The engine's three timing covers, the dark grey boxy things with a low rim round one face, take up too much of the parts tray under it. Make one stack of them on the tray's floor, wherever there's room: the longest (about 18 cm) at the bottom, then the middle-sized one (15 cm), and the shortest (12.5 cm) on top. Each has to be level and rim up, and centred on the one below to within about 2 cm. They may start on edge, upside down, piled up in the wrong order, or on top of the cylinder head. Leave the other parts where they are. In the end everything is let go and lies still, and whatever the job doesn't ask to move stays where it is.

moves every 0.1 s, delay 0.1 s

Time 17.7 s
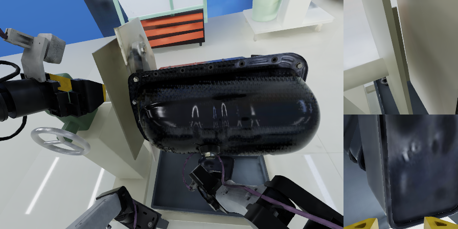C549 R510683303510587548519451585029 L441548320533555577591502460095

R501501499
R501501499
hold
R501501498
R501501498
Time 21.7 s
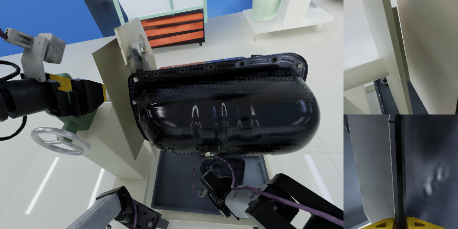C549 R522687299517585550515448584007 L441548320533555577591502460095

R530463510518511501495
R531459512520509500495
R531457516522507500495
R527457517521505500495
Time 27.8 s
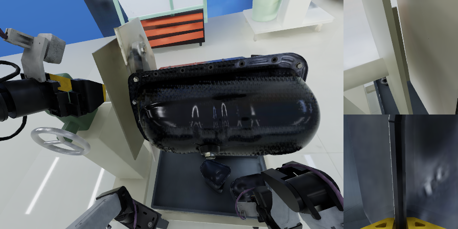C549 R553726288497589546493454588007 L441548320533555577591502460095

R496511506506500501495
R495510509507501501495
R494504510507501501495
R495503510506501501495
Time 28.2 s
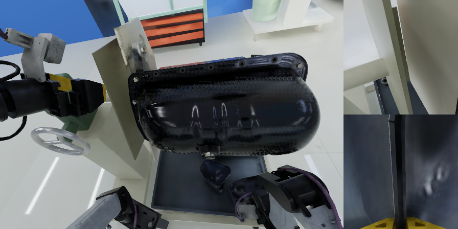C549 R552732288496588548492452587007 L441548320533555577591502460095

R497502509505501501495
R498504508504502501495
R499504505504502501495
R500503502503502501495
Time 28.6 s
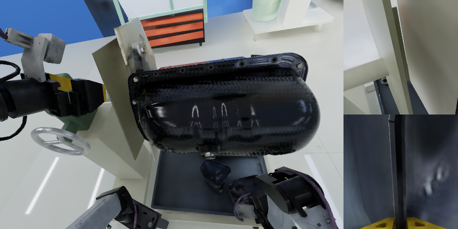C549 R552734289496587550492450586007 L441548320533555577591502460095

R501504500503502501495
R501505498
R501505498
R501503498
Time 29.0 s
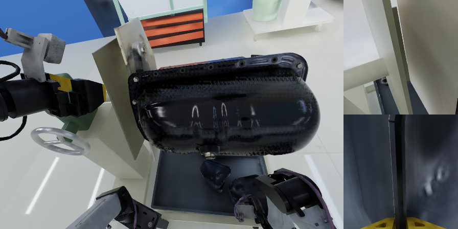C549 R552734289496585552492448585007 L441548320533555577591502460095

R501502498
R501502497
R501502497
R501502497
R501502497
R501502497
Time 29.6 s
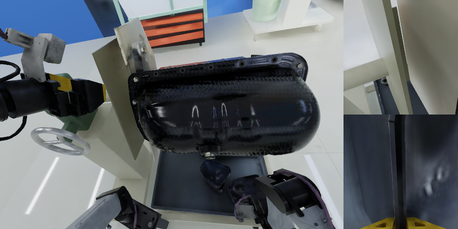C549 R552735290496585553493447584007 L441548320533555577591502460095

R501502497
R501502497
R501502497
R501502497
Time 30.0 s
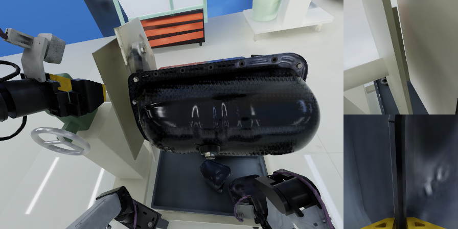C549 R552735290496584553494446584007 L441548320533555577591502460095

R501501497
R501501497
R501501497
R501501497
R501501497
R501501497
R501501498
R501501498
hold
R501501498
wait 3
R500501499499499500540
R500501499499499500540
R500501499499499500540
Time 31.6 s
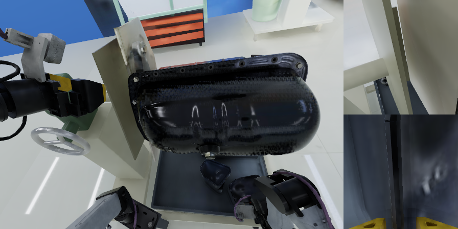C549 R552735289496585553494447585044 L441548320533555577591502460095

R500500500500499500516
R500500500500499500509
hold
hold
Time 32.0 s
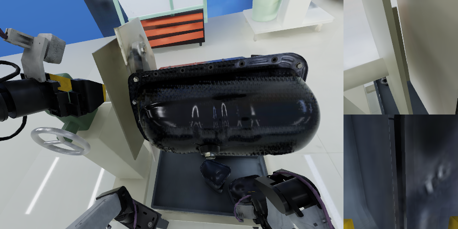C549 R552735289496585553494447585060 L441548320533555577591502460095

hold
R499486501
R498472501
R494456506500501500500
R489443519501503501500
R480448531502508502500
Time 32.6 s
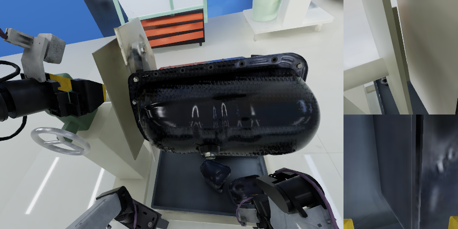C549 R553727285498588548494452587060 L441548320533555577591502460095

R474460531501511502500
R470474523498514501500
R471482515495516500500
R469481512496517499468
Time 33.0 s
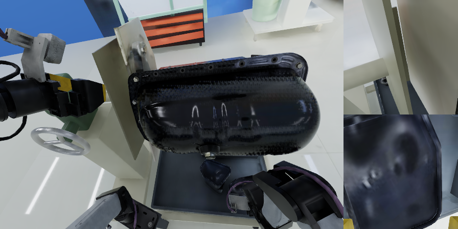C549 R544718294500587550502450586060 L441548320533555577591502460095

R467478514499517498468
R475479512501513499483
R473480512502514499500
R471480512503515500500
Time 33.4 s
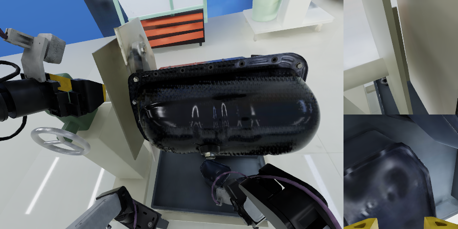C549 R533714297506588548512452587029 L441548320533555577591502460095

R475481514503513500500
R469480516504513502500
R469482515503516503500
R465478518503518505500
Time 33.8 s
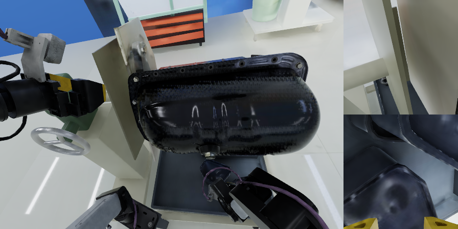C549 R525713299512587548522451584029 L441548320533555577591502460095

R460476516504519506500
R464475511503518506500
R469475507502518505500
R482481504501514503500
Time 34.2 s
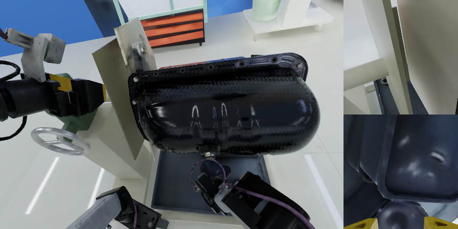C549 R512708304514586549539450577029 L441548320533555577591502460095

R484481505502513503500
R484482505503511503500
R484482507503509503500
R482487509504508503500
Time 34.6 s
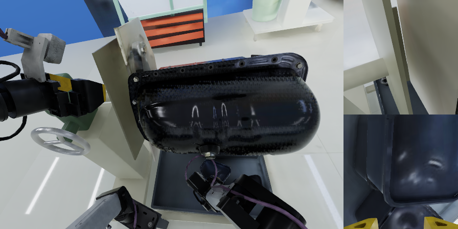C549 R507704305516586547550451572029 L441548320533555577591502460095

R484492509503507502500
R487497509503506502500
R493504506502504500500
R499508502
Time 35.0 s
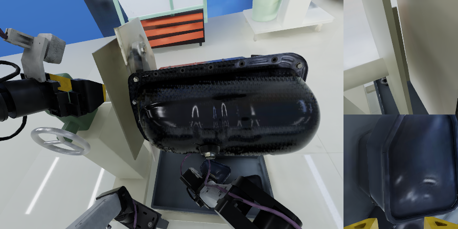C549 R501702308515586549557451566029 L441548320533555577591502460095

R501510501
R500508503
R498506506502501500500
R497502507
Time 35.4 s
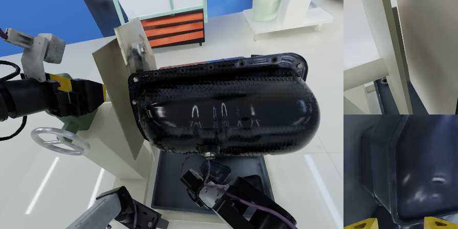C549 R502706307517586548557452567029 L441548320533555577591502460095

R497500507
R497498507
R497497507
R497497506
R497497506
R497497506
R497497506
R497497506
R497497506
R498497506
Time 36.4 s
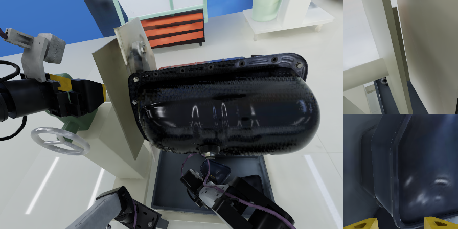C549 R502706308517586548557451566029 L441548320533555577591502460095

R499499504
hold
hold
hold
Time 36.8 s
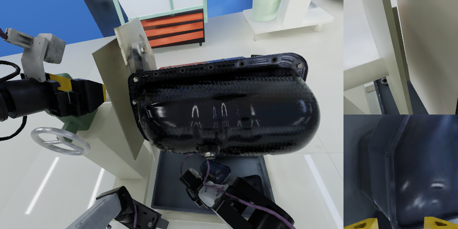C549 R501706309517585549557451565029 L441548320533555577591502460095

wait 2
R500508504
R501517507
R502523508
R504524507499498499500
R505521508
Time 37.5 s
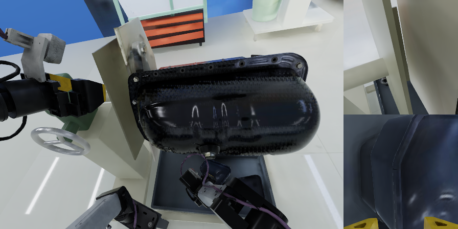C549 R501712310517585550558450565029 L441548320533555577591502460095

R503518509
R500515509
R499514507500497500500
R500512505499497500500
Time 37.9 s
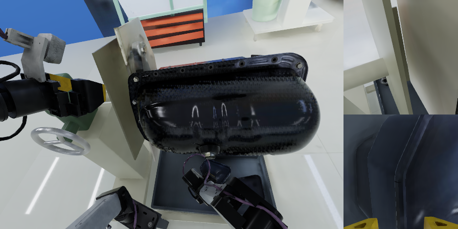C549 R502718313518585550558450565029 L441548320533555577591502460095

R500511504499497500500
R500509504
R500507503
R499504502
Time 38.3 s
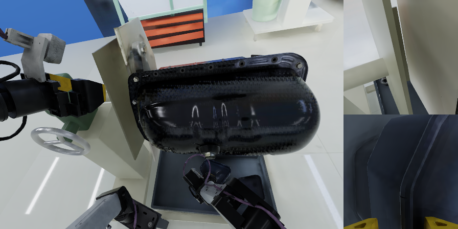C549 R502721315517584551557449565029 L441548320533555577591502460095

R500503500
R500503499
R501504498498498500500
R501503498498498500472
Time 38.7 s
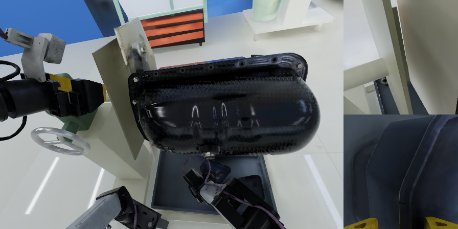C549 R502721315517584551557449565029 L441548320533555577591502460095

R501503498498498500472
R499507494496497501488
R501507490494497501494
R501506490494497501494
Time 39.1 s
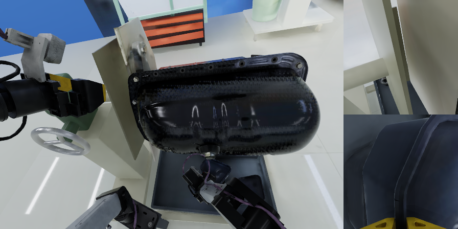C549 R502720317518582554557447563007 L441548320533555577591502460095

R500506490494497501494
R501493490495497501494
R501480491495497501494
R503463489494498500494
R502445493495498500494
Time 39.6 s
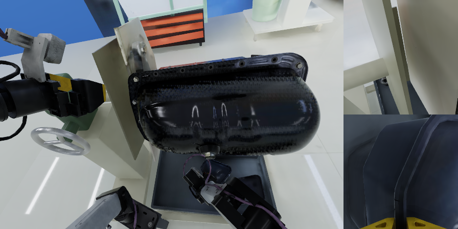C549 R504719314518584551556448565007 L441548320533555577591502460095

R512444494497499499494
R520448497501501499494
R516457504504501500494
R520464504506501500494
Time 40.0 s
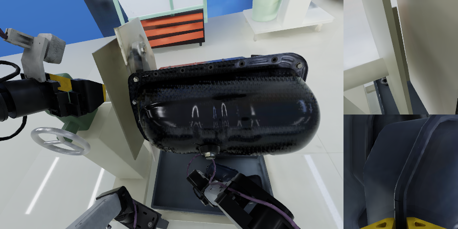C549 R510712307522587544554452569007 L441548320533555577591502460095

R523467502507501500494
R519467503507500500494
R520465506508501502494
R521464509510501504494
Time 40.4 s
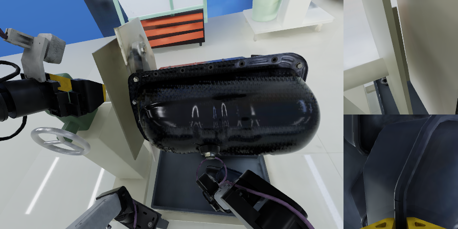C549 R522711300525588541555452569007 L441548320533555577591502460095

R516465511510501504494
R518468509509501505494
R519472507509500507494
R513473507508499506494
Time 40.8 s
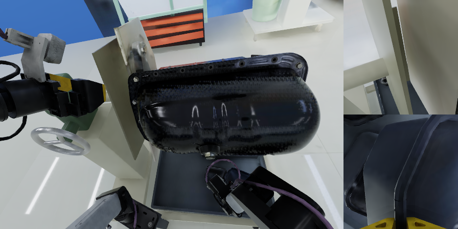C549 R531708297525587541558452566007 L441548320533555577591502460095

R514471506508499506494
R510468510508499507494
R505467511509498507494
R502475513508498506494
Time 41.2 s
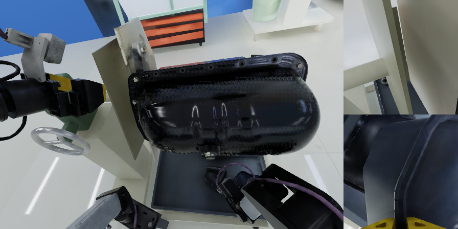C549 R539706292524588540561454565007 L441548320533555577591502460095

R501483514508498505494
R501488511507498504494
R501489509506498503494
R499492509505498502494
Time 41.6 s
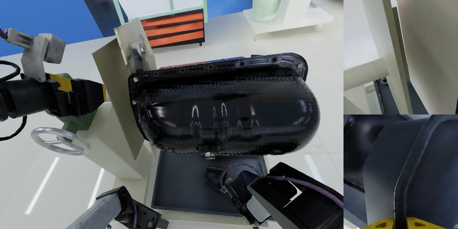C549 R542705292521588543562454563007 L441548320533555577591502460095

R497495509505498502494
R498498508505498501494
R499501506504498501494
R500503505503498500494
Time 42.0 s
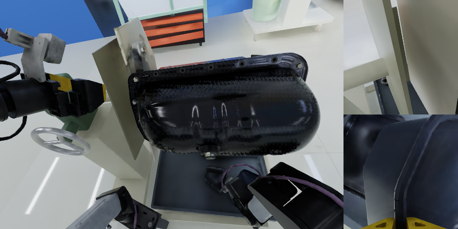C549 R542706293520587544563454563007 L441548320533555577591502460095

R499501506503498500494
R498497508504498501494
R497493510504499501494
R496492511504499501494
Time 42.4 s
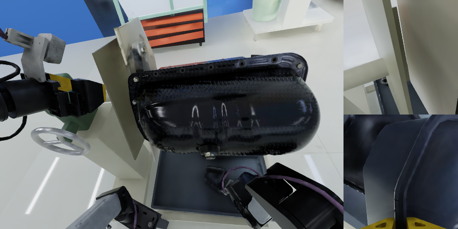C549 R543709291520588543563454563007 L441548320533555577591502460095

R497492510504499501494
R497492509504498501494
R498492508503498500494
R498493508503499500494
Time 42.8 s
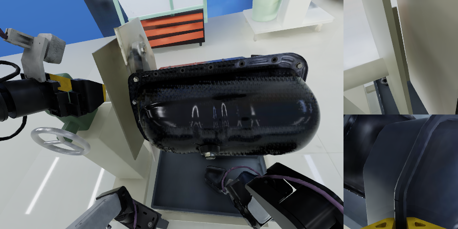C549 R542708292519588544563454563007 L441548320533555577591502460095

R498493507503499500494
R499493507503499500494
R499493507503499500494
R499493507503499500494
R499493507503499500494
R499493507503499500494
R499493507503499500494
R499493507503499500494
R499493506
R499494505
R499494504
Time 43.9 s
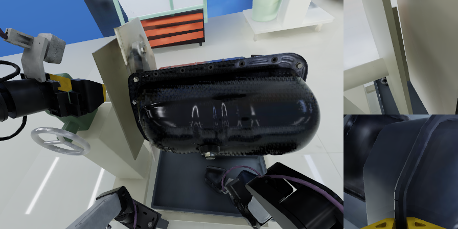C549 R542708293519587545562454563007 L441548320533555577591502460095

R499494504
R499494504
R499494504
R499494504
R499494504
R499494504
R499494504
R499499504
R498504504
R498508505502500499494
R498513504502500498494
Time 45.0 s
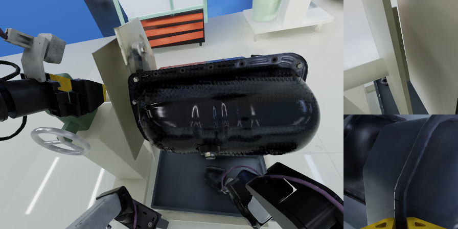C549 R542708294518587546562453563007 L441548320533555577591502460095

R499517503502500497494
R501521499500501497494
R502521496499501497494
R501519496
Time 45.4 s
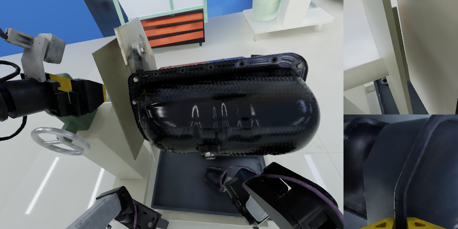C549 R541711296519586548562451561007 L441548320533555577591502460095

R501516496
R501514495
R502513494
R502514493
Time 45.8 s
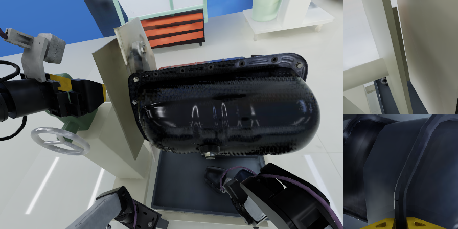C549 R541714296520586548562451561007 L441548320533555577591502460095

R502514492
R501512493
R501510494
R500508496
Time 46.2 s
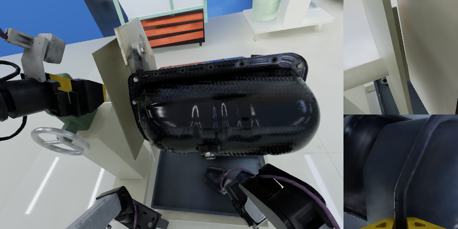C549 R542716295520586548562451562007 L441548320533555577591502460095

R501508496
R501508495
R501508495
R501509494
R502509494
R502508495
R502508495
R501508495
R501508495
R501508495
R502508495
R502508495
R502507494
